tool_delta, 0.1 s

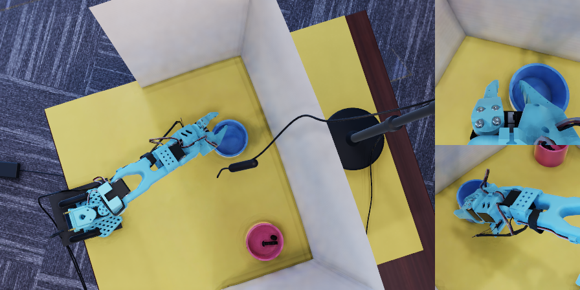R -1 1430 146, 57 69 44, 60 1 -80, 26. Camera 1494, 0 100 7, 100 0 0

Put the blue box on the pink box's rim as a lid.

R485495510501500499499
